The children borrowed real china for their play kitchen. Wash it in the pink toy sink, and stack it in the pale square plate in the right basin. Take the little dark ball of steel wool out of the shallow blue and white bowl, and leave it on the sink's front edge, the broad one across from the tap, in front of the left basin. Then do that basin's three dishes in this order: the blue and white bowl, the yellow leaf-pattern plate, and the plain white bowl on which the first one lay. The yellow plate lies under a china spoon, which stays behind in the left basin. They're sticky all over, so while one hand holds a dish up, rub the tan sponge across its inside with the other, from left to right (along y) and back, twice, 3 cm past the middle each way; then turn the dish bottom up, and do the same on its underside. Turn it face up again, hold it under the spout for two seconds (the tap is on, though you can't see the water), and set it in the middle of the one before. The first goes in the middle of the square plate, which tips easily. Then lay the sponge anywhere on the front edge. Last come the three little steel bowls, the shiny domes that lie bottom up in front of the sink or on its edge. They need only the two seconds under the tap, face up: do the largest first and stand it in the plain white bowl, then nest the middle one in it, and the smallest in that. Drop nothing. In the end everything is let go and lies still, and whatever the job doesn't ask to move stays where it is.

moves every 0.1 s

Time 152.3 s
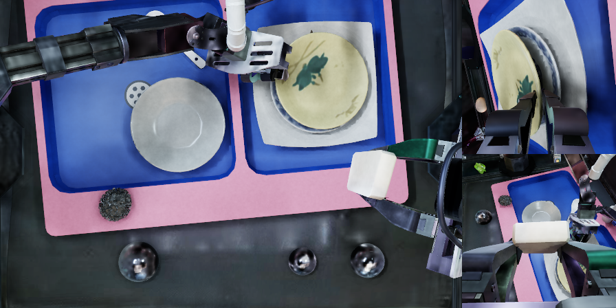C590 R538629243426565517477499403035 L527703280567573486428568514004

L503497495502502499497
L503498495502502499497
L503497494502502499497
L503497495502502499497
L503498495502502499497
L503498495502502499497
L503497495
L502497494502502499497
L503498495502502499497
L503498495502502499497
L503498495
L503497494
L502497495
L503498494502502499497
L503497494502502499514
L502497495502502499513
L502497494502502499509
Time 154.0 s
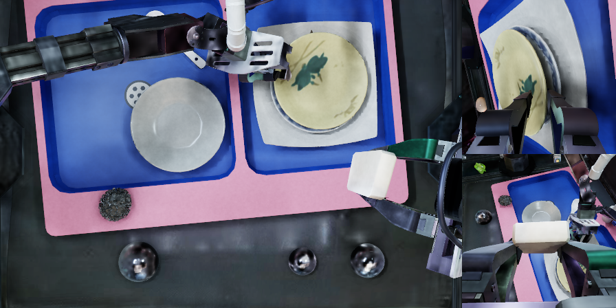C590 R538629243426565517477499403035 L527703280567573487428568514015

L503496495502502499500
L496491496502502499500
L491486497502502499500
L478475499502502499500
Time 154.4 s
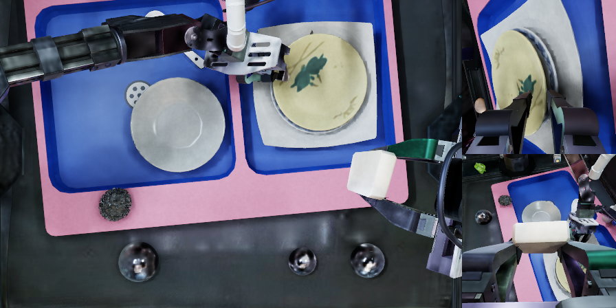C590 R538629243426565517477499403035 L525702279566573486428568514015

L468464501502502498500
L461471501503501498500
L458482498503501498500
L459491494
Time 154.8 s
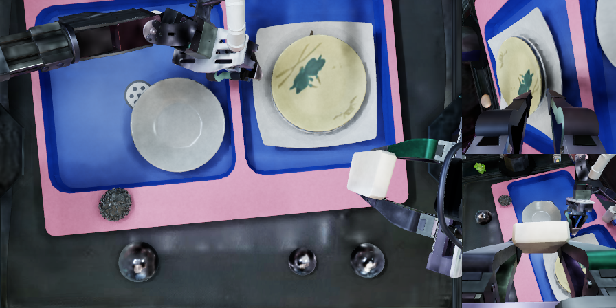C590 R538629243426565517477499403035 L514695279567573486429569515015

L459497493501500499507
L458499492501499498507
L456502492
L466502495
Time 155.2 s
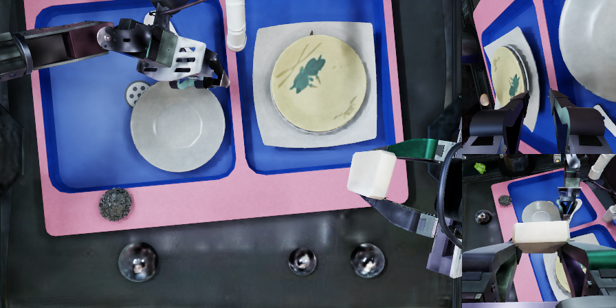C590 R538629243426565517477499403035 L499695276569571487430570514022

L467503494
L463504492
L458505491501500499500
L466505495
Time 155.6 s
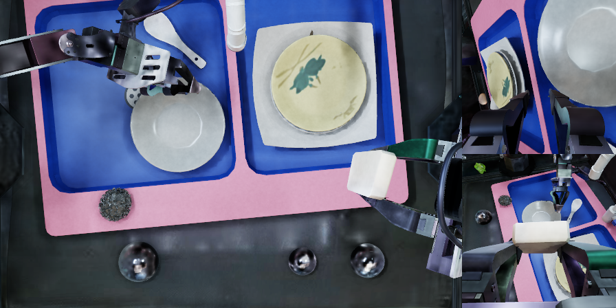C590 R538629243426565517477499403035 L487695274570570487431571514022

L466506493500499500507
L462507491500500500507
L456509490
L466507492
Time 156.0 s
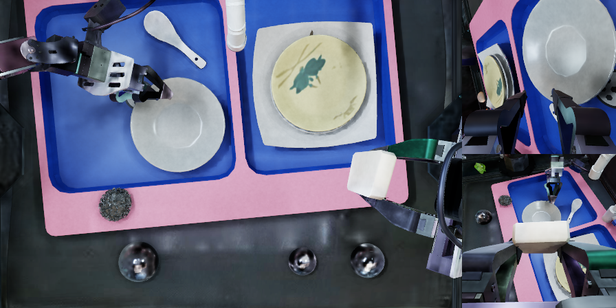C590 R538629243426565517477499403035 L476696271571569488432572513029

L465508491500500500500
L463509490
L463509491
L468509492
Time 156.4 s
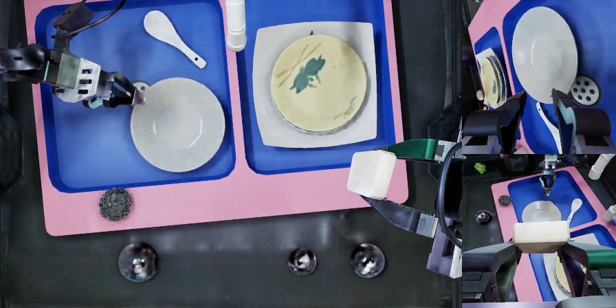C590 R538629243426565517477499403035 L465697269573568489433573513029

L476510493
L482513491500501502505
L486515491500501502505
L487516490
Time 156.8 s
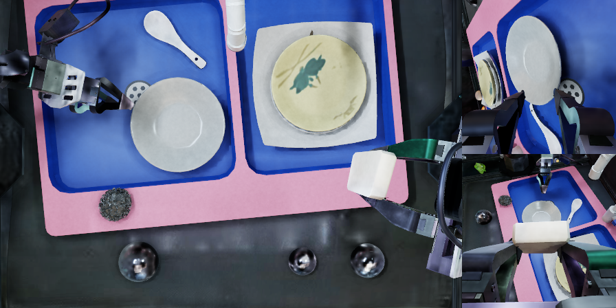C590 R538629243426565517477499403035 L460698267573568489434574513033

L489515491
L489513492
L491512492
L490513493
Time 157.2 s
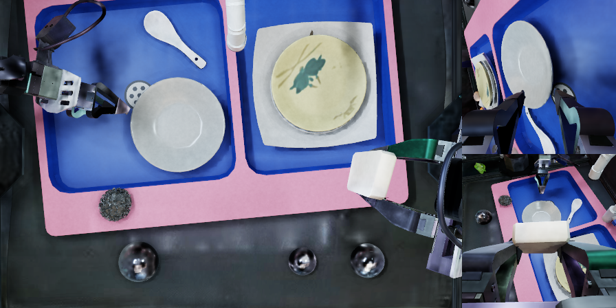C590 R538629243426565517477499403035 L458701266573568489434574513033

L490513493
L491512494
L493510495
L494509496
